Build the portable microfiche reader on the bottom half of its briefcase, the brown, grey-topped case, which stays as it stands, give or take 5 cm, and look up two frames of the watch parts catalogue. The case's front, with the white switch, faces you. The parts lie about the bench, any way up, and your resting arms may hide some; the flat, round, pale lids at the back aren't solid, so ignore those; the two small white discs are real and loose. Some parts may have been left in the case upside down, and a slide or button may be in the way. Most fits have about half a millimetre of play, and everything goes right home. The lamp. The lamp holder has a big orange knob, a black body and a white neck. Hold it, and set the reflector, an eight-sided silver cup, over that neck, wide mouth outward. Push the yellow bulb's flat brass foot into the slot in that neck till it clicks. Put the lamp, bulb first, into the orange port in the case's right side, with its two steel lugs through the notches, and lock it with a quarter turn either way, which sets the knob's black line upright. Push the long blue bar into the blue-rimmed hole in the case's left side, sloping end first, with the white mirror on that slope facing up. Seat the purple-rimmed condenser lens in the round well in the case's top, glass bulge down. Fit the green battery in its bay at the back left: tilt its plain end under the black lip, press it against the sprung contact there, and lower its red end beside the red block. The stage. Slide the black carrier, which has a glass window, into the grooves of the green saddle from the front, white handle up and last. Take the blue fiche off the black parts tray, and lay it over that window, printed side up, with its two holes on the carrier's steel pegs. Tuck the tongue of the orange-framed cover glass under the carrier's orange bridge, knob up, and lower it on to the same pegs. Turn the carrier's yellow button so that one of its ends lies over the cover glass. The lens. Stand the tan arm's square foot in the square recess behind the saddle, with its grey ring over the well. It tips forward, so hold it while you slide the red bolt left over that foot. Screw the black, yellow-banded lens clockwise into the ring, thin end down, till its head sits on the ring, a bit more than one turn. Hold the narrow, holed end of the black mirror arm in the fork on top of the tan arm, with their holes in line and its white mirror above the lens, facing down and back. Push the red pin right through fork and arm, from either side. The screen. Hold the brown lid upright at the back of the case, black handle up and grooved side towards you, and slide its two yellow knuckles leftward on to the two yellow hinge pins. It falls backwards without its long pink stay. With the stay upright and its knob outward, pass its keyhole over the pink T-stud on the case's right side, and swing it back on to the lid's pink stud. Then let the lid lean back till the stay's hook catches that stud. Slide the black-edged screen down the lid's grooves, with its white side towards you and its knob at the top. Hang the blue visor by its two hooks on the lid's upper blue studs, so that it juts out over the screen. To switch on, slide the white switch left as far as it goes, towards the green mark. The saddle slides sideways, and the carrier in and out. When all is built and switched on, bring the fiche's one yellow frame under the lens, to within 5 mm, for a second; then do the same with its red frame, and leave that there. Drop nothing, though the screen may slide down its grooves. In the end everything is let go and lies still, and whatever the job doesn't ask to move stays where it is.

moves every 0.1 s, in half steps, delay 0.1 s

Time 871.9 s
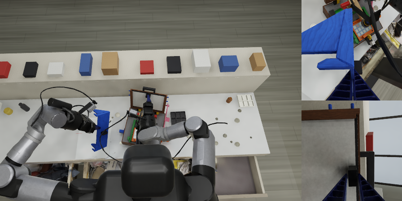C566 R499779386491526596506404527020e557729317 L440764331553584511567466434004e375707268

L536482504512536495497
L534482504512536493497
L534484502512536493497
L536484502512534493497
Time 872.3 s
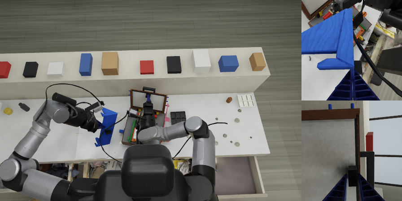C566 R499779386491526596506404527020e557729317 L447761332559581503545471416004e378713275

L536484502512534493497
L540484500512536493497
L540486500512534495497
L526492501508520496497
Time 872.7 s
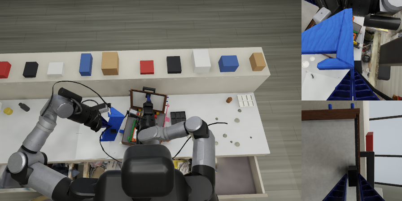C566 R499779386491526596506404527020e557729317 L455757332562578495520478405004e381717282

L520500499502508498497
L522504495500506500497
L522504493
L518502495502504500497
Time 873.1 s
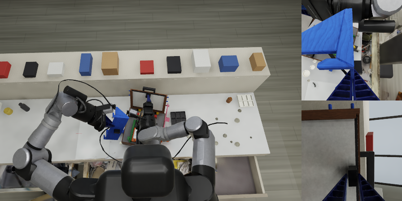C566 R499779386491526596506404527020e557729317 L459757331563577492512480403004e384719285

L516502497
L514502499502502498497
L512502499
L510502499500502500497
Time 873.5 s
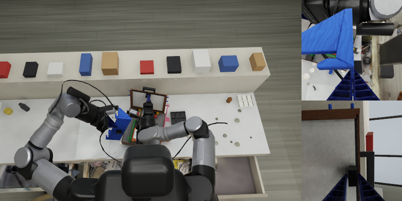C566 R499779386491526596506404527020e557729317 L462757331563577492510481402004e385719286

L510504497500504500497
L510502497
L506502498
hold
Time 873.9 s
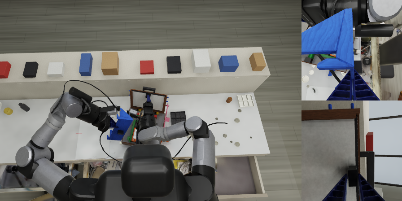C566 R499779386491526596506404527020e557729317 L464758330563577491508481402004e385720287

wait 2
R501494474
R505488450
R515482443502490504500
R531476446504484506500
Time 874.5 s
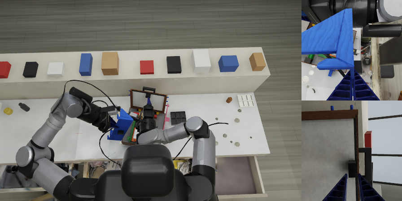C566 R500776379490525596506404526020e560729316 L464758330563577490508481402004e385720287

R534482458502488504500e569504484
R534480462502484506500e588504473
R546476461503478512500
R546480463503478510500
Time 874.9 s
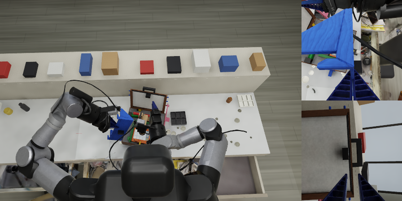C566 R508771371477521595508403523020e575727312 L464758330563577490508481402004e385720287

R535488456505474510509
R525488449507468514509e602492430
R521500443505468512506e597504419
R515504445505470514500
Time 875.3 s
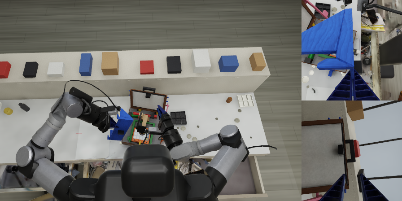C566 R514767362455512589513403520028e595722302 L464758330563577490508481402004e385720287

R501504446507468516500
R499508448507468512500
R491508447507468512500e535514450
R485506447507468512500e527524451
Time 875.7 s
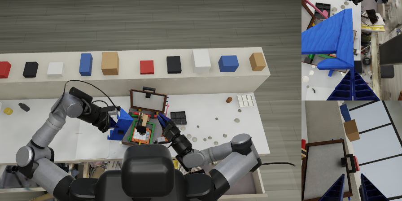C566 R512766349433500575520404518029e605722292 L464758330563577490508481402004e385720287

R479506451507470514500
R469504450509470515500
R457508450509470513500
R453510451507470512500e486540499
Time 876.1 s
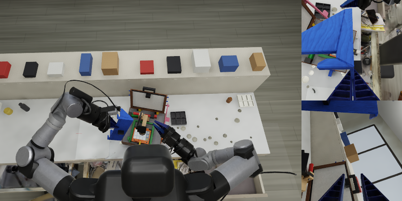C566 R506766338418488557527405518029e606727288 L464758330563577490508481402004e385720287

R470506470506480508500e492532492
R467510480504486506500
R448510471506482508500
R440510465505480510500
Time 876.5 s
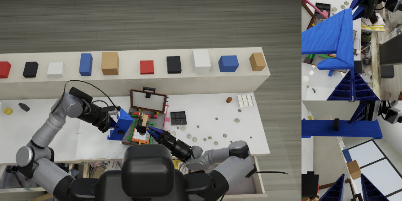C566 R497767330412480542530407519029e603734289 L464758330563577490508481402004e385720287

R440514469506480508500
R441512475506482508500e463544508
R451510481504486506500e470540500
R463508488504492504500
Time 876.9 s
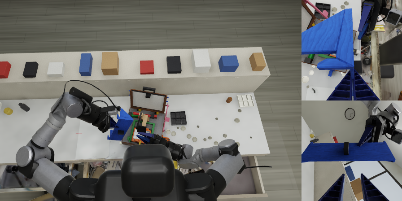C566 R486769324408473529534408520029e595742292 L464758330563577490508481402004e385720287

R468500494
R472496500
R478494505500498502500
R482494503
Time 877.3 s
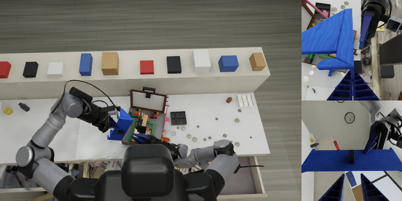C566 R478770322408471525535408520029e591746293 L464758330563577490508481402004e385720287

R486496503
R486496503
R486496503
R486496503
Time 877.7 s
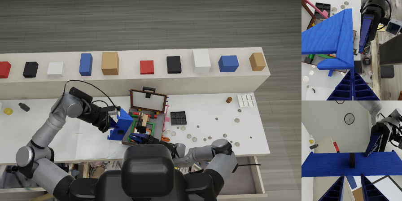C566 R475769323408470525535409520029e589747294 L464758330563577490508481402004e385720287

R488496503
R494498502
hold
hold
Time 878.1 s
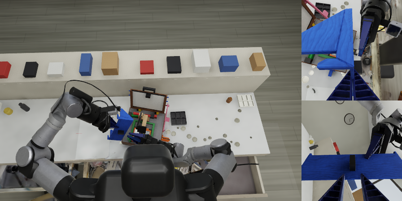C566 R473769323408470524535409520029e588747294 L464758330563577490508481402004e385720287

hold
R492496504
R486494503500498500500
R482492503
R482492505
R486494503
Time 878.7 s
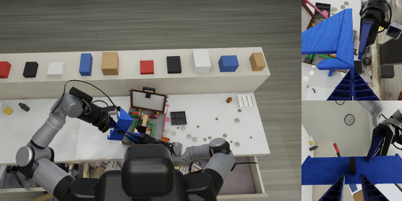C566 R471768324408470524535409521029e586748295 L464758330563577490508481402004e385720287

R486494503
R484494503
R482492505
R486494503
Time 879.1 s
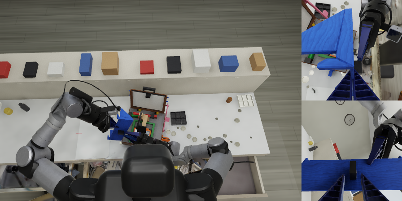C566 R467767324408470524535409521029e585748296 L464758330563577490508481402004e385720287

R486494503
R486494505
R486494505502500502500
R492496504
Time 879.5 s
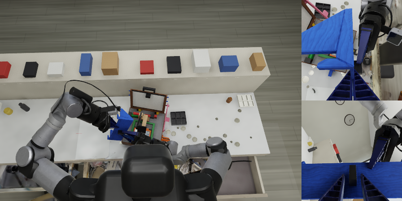C566 R464766325408470524535409520029e583749297 L464758330563577490508481402004e385720287

R492496504
R490494503
R486494503
R490496503
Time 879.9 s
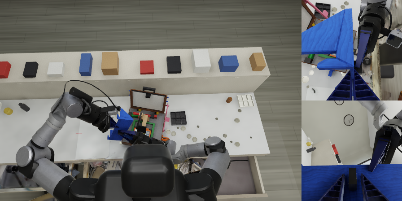C566 R462765325408469523536409520029e581750297 L464758330563577490508481402004e385720287

R496498502500500500470
R500500502500500500470
R500500502500500500484
R500500502500500500489
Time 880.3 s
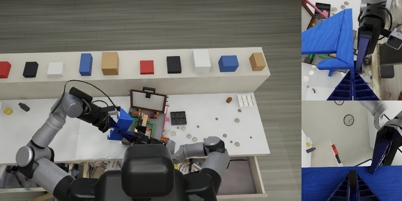C566 R461765326408469523536409520012e581750298 L464758330563577491508481402004e385720287

R500500500500500500489
R500500500500500500489
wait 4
L500500500500500500516
L500500500500500500516
L500500500500500500511
hold
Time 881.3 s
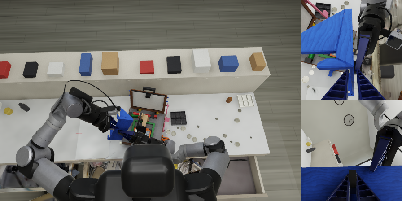C566 R461765326408469523535409520012e580750298 L464758330563577491508481402017e385720287

hold
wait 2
L484480503
L468462504
L449456513502492500500
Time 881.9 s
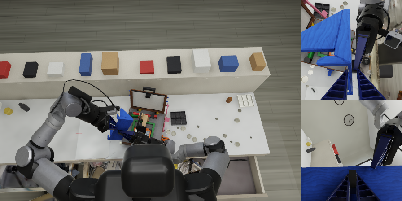C566 R461765326408469523535409520012e580750298 L462756330563577490508480402018e385719287

L441462515502486502500
L439494515502474504500
L441524515502466506500
L441542511500462508500
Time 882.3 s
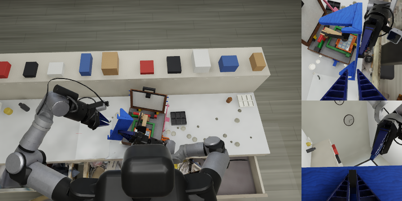C566 R461765326408469523535409520012e580750298 L451751333563578500522482404018e380713280

L445540511500462508500e472464434
L445542511500462508500e477458439
L445544509500462508500
L445544509500462508500
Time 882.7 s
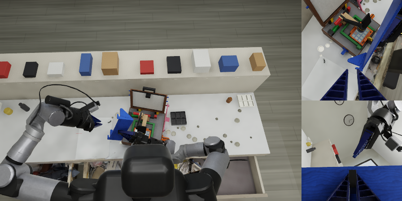C566 R461765326408469523535409520012e580750298 L440759336556581517549484414018e375706267

L445542509500462508500
L445542509500462508500
L445542509502462508500
L445544509502464508500
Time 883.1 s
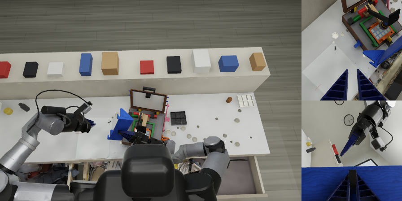C566 R461765326408469523535409520012e580750298 L429768339545583533573487432018e374697259

L446546505500464508500
L446544507498462506500
L446546505498464508500
L448542507500464506500
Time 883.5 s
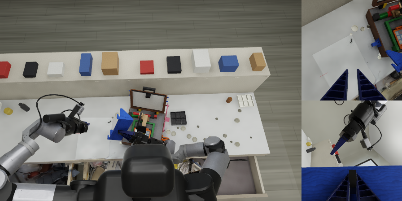C566 R461765326408469523535409520012e580750298 L417776342530585544589492456018e375688257

L452542507500464506500
L472526502500480504500
L480520503500482502500
L465524508500476504500
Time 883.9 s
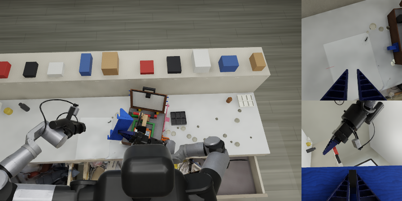C566 R461765326408469523535409520012e580750298 L409783343518586548596494474018e374693256

L470526504500478504500
L482512503500488504500
L486512501500492502500
L484512505502488502500
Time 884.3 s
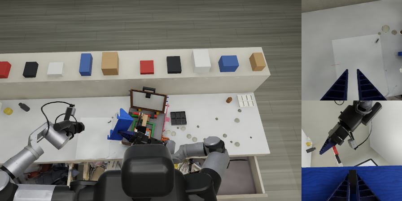C566 R461765326408469523535409520012e580750298 L404787345508586551599497489018e373699256

L482514501500488502500
L486510501500492502500
L488508503500492502500
L490508501500494502500
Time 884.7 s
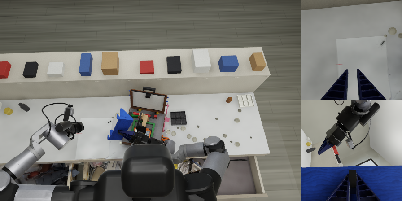C566 R461765326408469523535409520012e580750298 L401789345503586551600498496018e372703256

L490506501500494502500
L488508501500494502500
L490508501500494502500
L492506502
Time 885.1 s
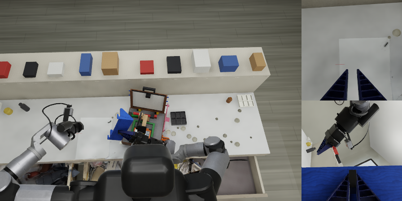C566 R461765326408469523535409520012e580750298 L399790346500586552600499501018e372705256

L496502502
L496500500
L496500500
L496500500
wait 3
R519488521498504502490
R538478542496508506490
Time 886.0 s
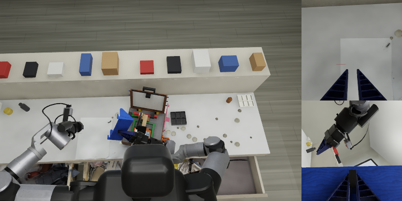C566 R462765326408469524536409520012e581749298 L398791346499586552600500502018e372706256

R547472555496510508490
R530484534496506506490
R530482534496508506490
R540478542496510506490
